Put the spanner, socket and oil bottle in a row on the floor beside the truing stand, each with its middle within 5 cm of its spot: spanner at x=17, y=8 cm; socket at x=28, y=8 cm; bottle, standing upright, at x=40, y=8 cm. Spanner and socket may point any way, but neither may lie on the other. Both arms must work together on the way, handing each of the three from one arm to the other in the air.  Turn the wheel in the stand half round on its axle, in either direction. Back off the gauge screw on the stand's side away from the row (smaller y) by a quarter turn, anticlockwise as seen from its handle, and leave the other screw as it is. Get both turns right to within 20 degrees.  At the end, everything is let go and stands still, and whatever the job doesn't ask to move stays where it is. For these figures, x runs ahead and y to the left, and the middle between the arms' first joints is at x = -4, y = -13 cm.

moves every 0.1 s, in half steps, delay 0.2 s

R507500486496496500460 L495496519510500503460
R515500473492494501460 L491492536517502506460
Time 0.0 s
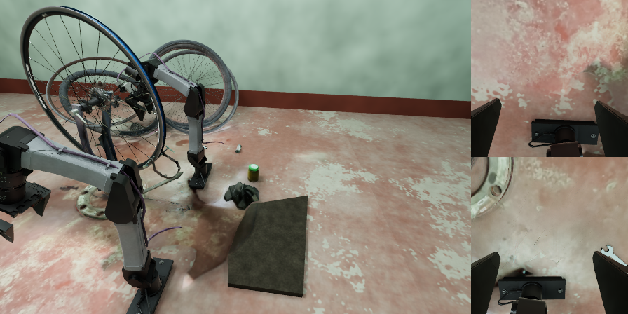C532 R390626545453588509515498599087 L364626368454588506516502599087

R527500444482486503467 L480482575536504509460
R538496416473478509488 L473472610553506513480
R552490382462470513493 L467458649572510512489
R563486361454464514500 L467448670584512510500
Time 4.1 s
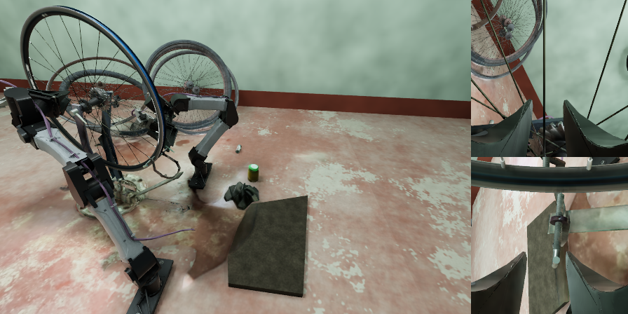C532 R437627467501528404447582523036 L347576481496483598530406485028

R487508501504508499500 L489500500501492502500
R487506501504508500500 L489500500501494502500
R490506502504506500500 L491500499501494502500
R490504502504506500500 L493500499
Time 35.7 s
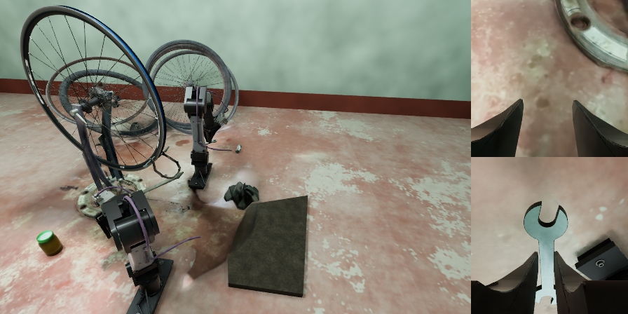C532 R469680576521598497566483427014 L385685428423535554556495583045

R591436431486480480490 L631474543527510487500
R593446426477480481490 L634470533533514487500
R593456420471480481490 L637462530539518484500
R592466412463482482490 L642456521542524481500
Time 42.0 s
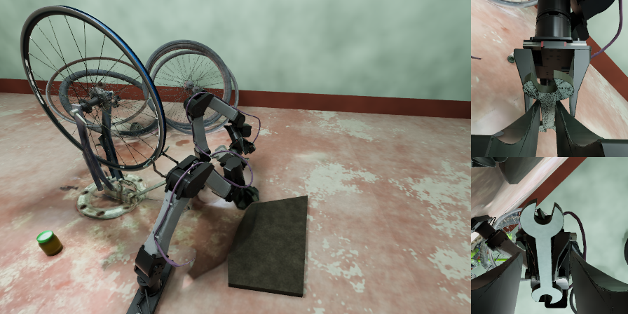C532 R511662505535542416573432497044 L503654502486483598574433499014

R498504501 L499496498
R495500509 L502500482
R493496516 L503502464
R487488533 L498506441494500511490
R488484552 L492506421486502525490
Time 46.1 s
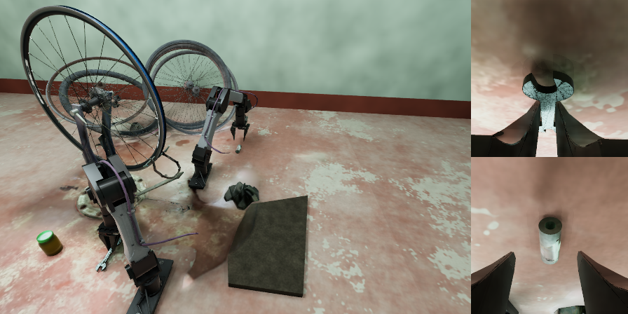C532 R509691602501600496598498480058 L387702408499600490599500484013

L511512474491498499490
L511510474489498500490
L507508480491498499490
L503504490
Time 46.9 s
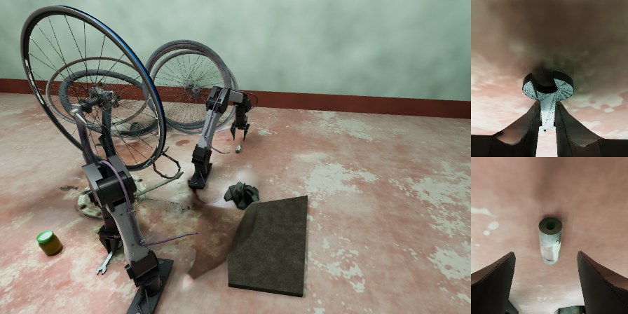C532 R509691602501600496598498481058 L388703405499599487599499485013

hold
hold
R503506490 L501500502500500500532
R501512480500502500500 L501500502500500500532
R499530464498504501500 L501500502500500500525
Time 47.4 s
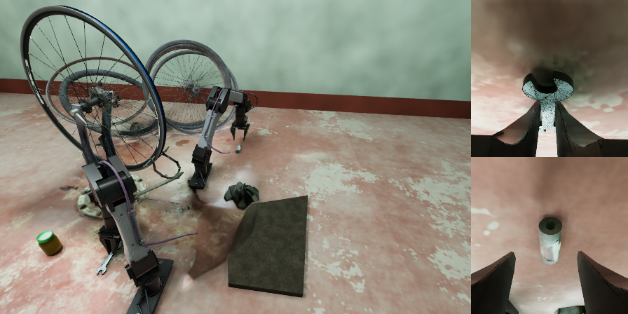C532 R510691602501600497598498481058 L388703405499599486599499485020

R499540453498506501500
R500534463
R507524474
R510510487505504496500
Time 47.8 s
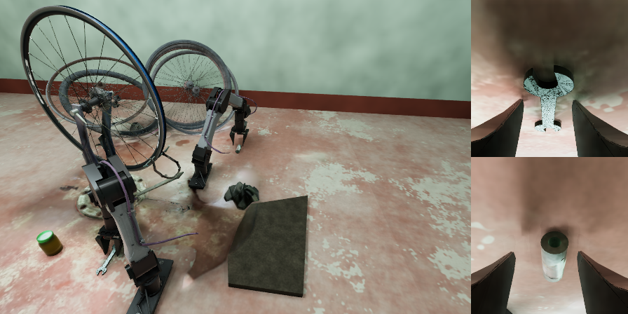C532 R508701598500600494598499480058 L388703405499599486599499485045

R510508487
R507500486
R507498486
R507498486
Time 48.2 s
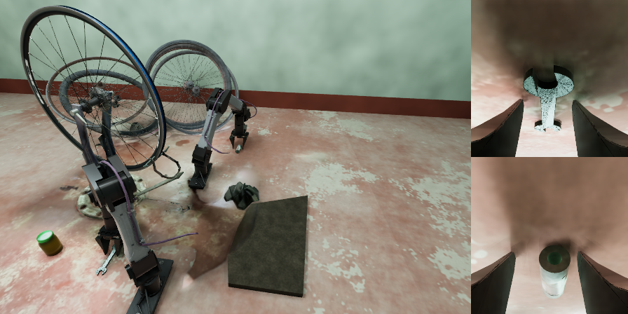C532 R508703598501600496598498480058 L388703405499599486599499485045

R507498486
R507498486
R507498486
R507498486
R507498486
R507498486500504500460
R507498486502504499460
R511496485499504498460
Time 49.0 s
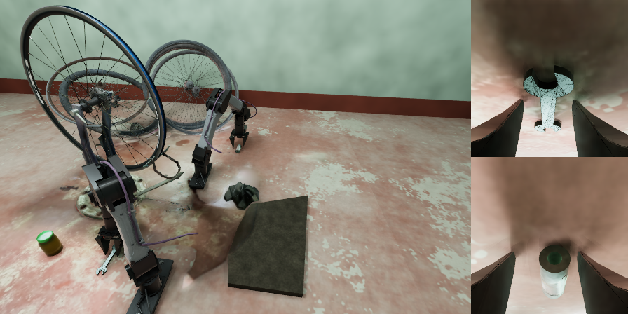C532 R507703598500600496598500480041 L388703405499599486599499485045

R509498484499502498473
R507498486497502499473
R504498488497500499473
R504478488 L499488503
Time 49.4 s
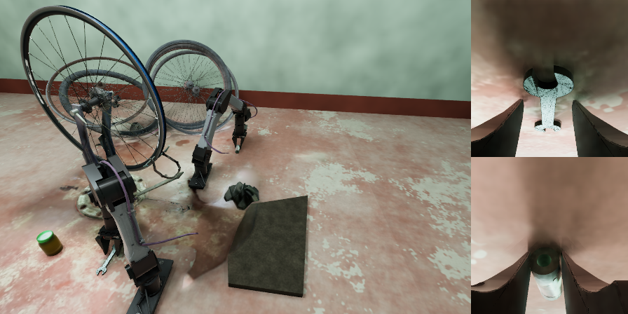C532 R508703598500600497598499479028 L388703405499599486599499485045

R504460490 L499476503
R496436491 L495450509
R491412499504496494490 L488430520507502506500
R461388500507490491490 L494410517514510509500
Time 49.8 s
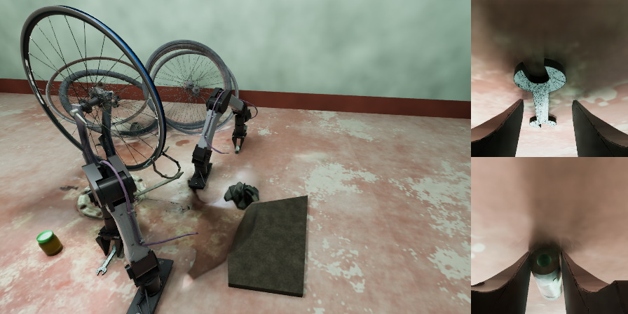C532 R506703594497600492598502479028 L390701403502598482599495485045

R434372496511484489490 L504400511520518512500
R397376479509476490490 L524396495527532513500
R372390454502472495490 L533400487529544514500
R365408431497472497490 L551412477532554515513
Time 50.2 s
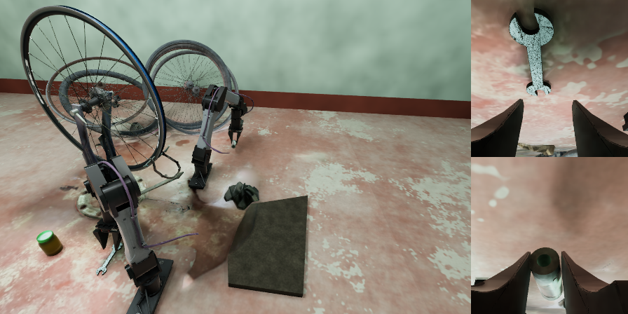C532 R497686591499600493599500487028 L392687402499599486598499480045

R366420424499474498490 L567432469526562511513
R366428418502474499490 L577442482528566510507
R363434415503472503490 L579444499532570511500
R361442411505472507490 L584442522535568507500
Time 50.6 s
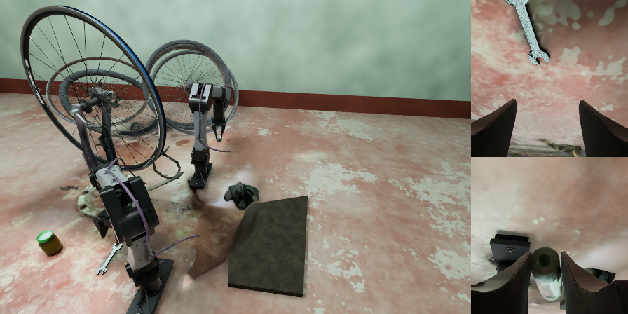C532 R476674579500599489600500505028 L399673397488599501591511459058

R360450407504472511490 L586438537538564504500
R365456399505472517490 L587434551537558500500
R368458389504472520490 L586420558540552497500
R381462375501472525490 L590418559539546495500
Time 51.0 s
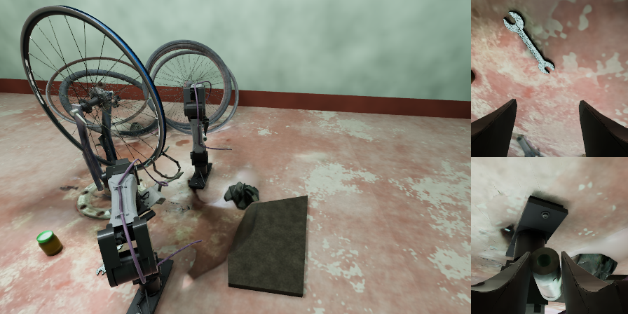C532 R452664562501600491595502531028 L414662401487596525565528430058

R392466364498472529490 L591420556538542493500
R416468353492472529490 L591422556536538494500
R430468347488470530490 L586420558537534496500
R455466344483470528490 L584418565538530498500
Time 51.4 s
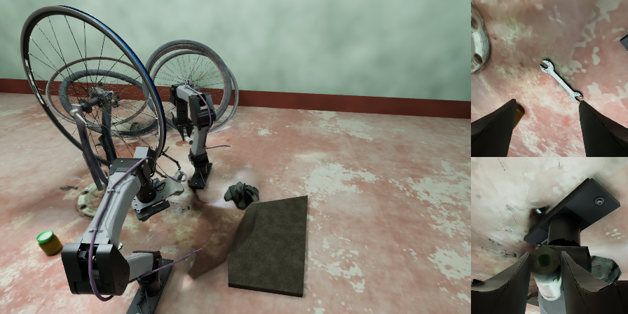C532 R434659541491599493582511556028 L429650410499589546542542420058

R473462341478470526490 L581418569536528499500
R500454343470470521490 L576414573538522502500
R522448345465470516490 L571410575538520504500
R544434356461468511490 L566406579541516505500
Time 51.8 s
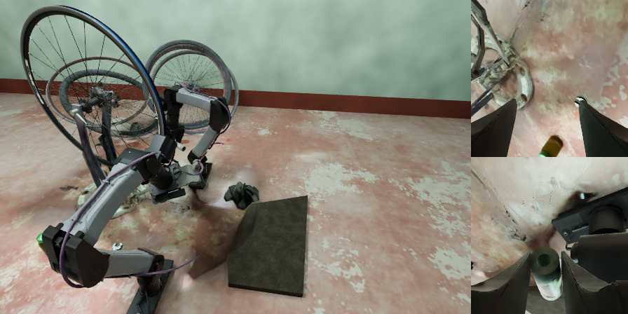C532 R429654517479596484560526576028 L445639422511579560526556421058

R558420365457468506490 L560402581542514507500
R571402375454468503490 L556404581541514512500
R582392381452466500490 L551402579539512512500
R586386386453468491490 L541414572536510514500
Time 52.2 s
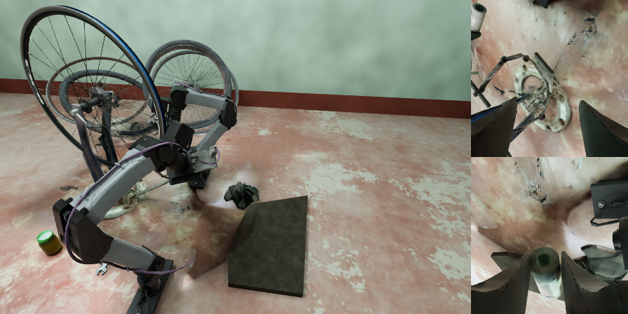C532 R436648498481592466538538584028 L456629435515569571519568429058

R587384388453470484490 L537424565531508513500
R576396388460476480490 L524444551524506512500
R566410390466480475490 L520458544521504509500
R548434410478490477490 L511474534515504505500
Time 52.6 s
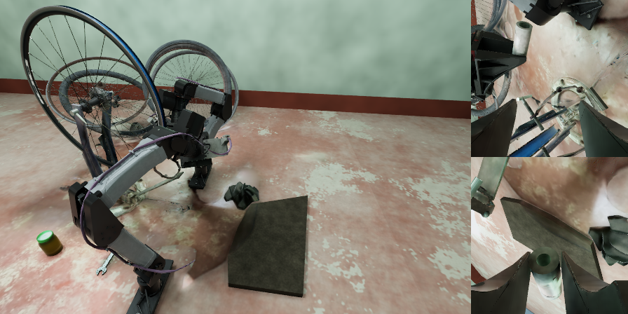C532 R451632477495581442512558580028 L464618449515558580511580441058

R536446429484494481490 L508484531512504502500
R523456461486500486490 L504486520509502501500
R516458481488502492490 L498488512
R512462493489502494490 L496490506
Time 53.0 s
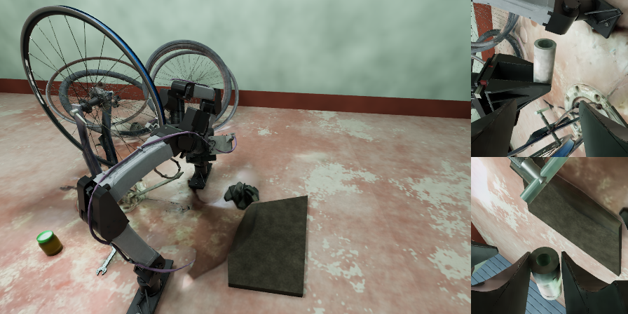C532 R455628465506578437512562578028 L467617454515554583508583445058

R513462495488500496490 L495488504
R511462496488498498490 L497488503
R511464496488498498490 L497488503
R512470497490498497490 L496490501
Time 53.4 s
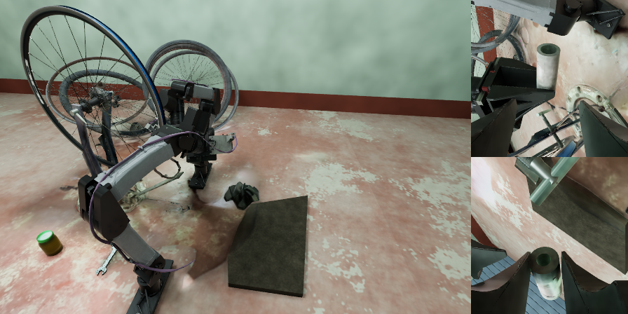C532 R456627464506577436514562577028 L467617454515554583508583445058

R510484498495498498490 L498492501
R506490500 L497494499
R503494501 L499494498
L499496498
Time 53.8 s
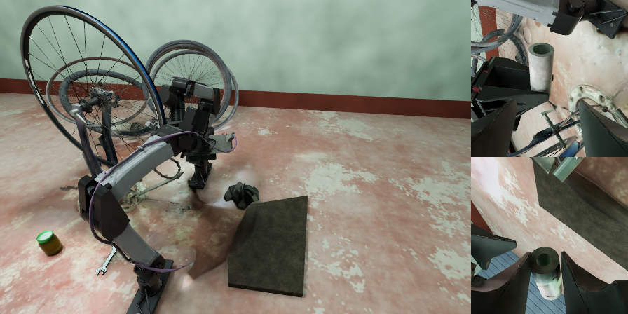C532 R457624464507575434515565575028 L466617455515553584507584446058

L499496498
L499496498
L499496498
L499496496
L499496498
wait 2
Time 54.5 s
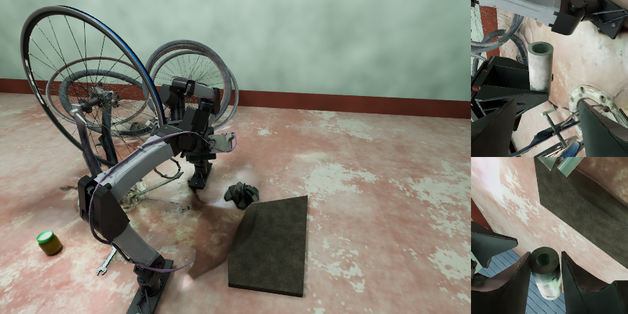C532 R457624464507574434515565574028 L466616455515552584508584446058

hold
L510502520
L519502538
L523516558
L523534568
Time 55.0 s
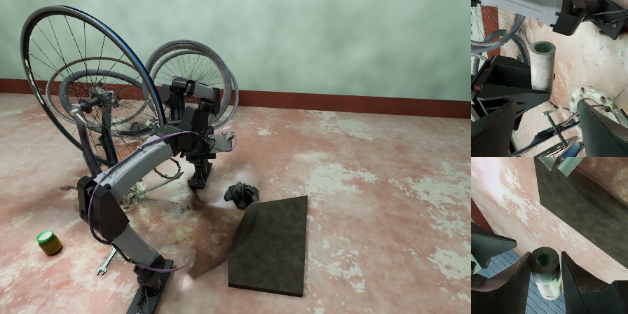C532 R457624464507574433515565574028 L467615456515551585509585448058

L518538557494502502500
L515534543494504502500
L512524525494504502500
L510516513496504501500
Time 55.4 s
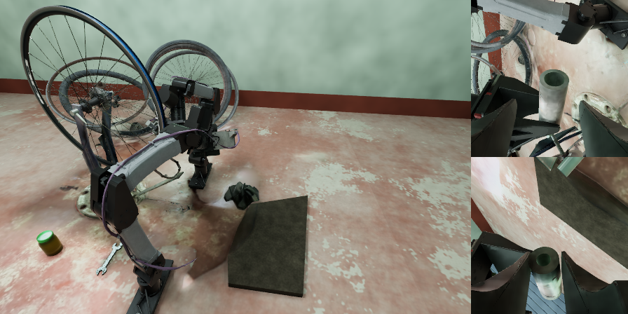C532 R457624464507574433515565574028 L469618465513551585509585448058

L510512509496504501500
L510512509
L507512508
L507512508
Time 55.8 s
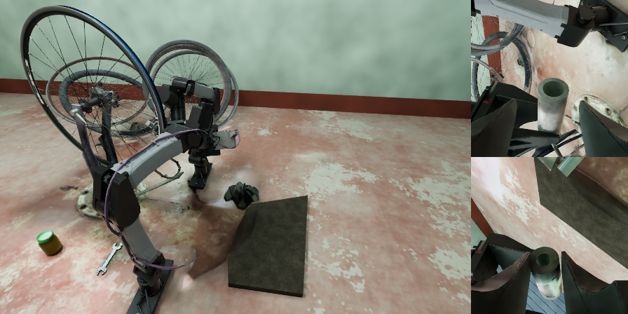C532 R457624464507574433515565574028 L469619466514551585509585447058

L507510508
L504506505
hold
hold
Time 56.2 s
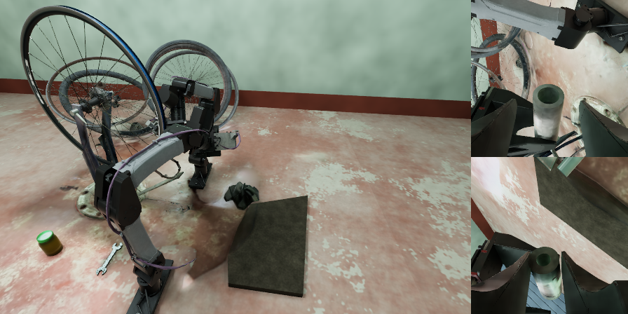C532 R457624464507574433515565574028 L470621467514553584508584446058

hold
hold
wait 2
L500498500500500500460
L500496500500500500460
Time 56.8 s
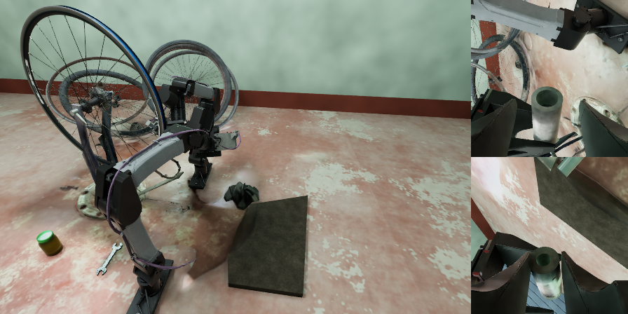C532 R457624464507574433515565574028 L470621467515553584508584446058

L500498500500500500460
L500498500500500500474
L500498500500500500475
L500498500500500500475
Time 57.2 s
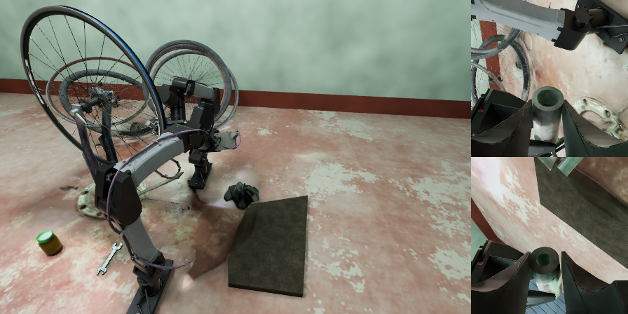C532 R457623464507574433515565574028 L470621467515553584508584446026

R500500500500500500531
R500500500500500500531
R500500500500500500526
hold
hold
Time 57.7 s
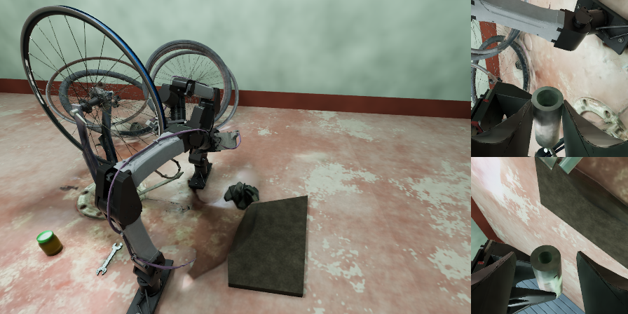C532 R457623464507574433514566574057 L470621467515553584508584446026

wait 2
R499492509 L496490484
R497480519 L494480468
R496462534 L485478446498498494490
R493450542 L477470427497496486490
R494456535496494501500 L463482396489490472490
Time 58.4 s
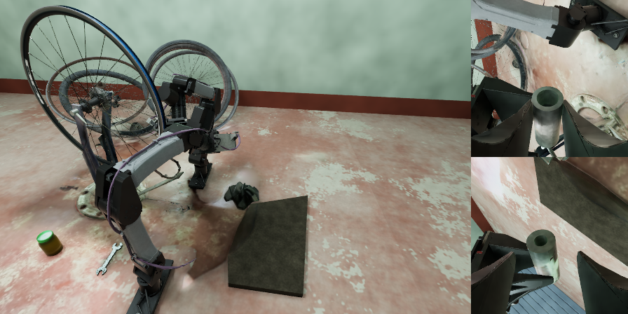C532 R457620468507575434516565575057 L469623465513557581506581442026

R496464523496492501500 L453502377480484461490
R501482508498490501500 L440530365471476454490
R502494499498490501500 L431558364464470452490
R501502497500494500500 L417572372460462454490
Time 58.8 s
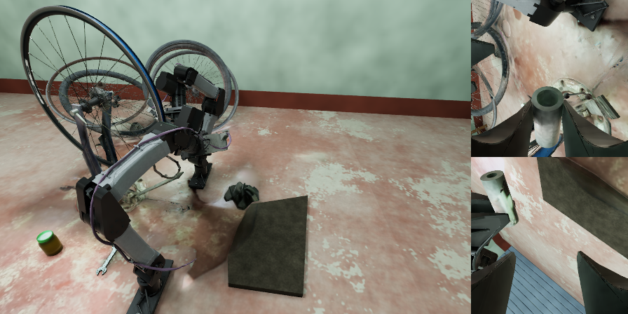C532 R456613473506574433516566574057 L459619446516562577520574436026

R499504498 L409570379461456455490
R497504497 L404562394464450458490
R497504497 L407554408469448461490
R499504498 L411548434476446467490
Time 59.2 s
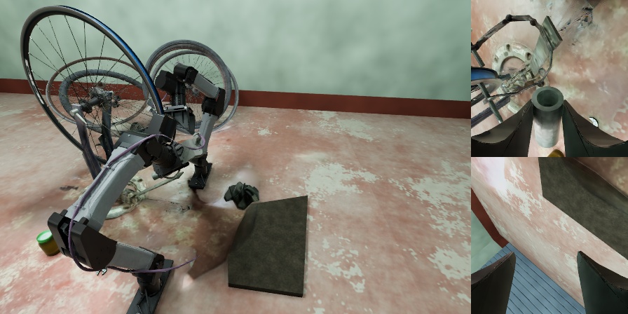C532 R457613473507573432515566573057 L443626427511572569548557433026

L415546454477448470490
L409546472479450474490
L400546486480454476490
L390560499478460477490
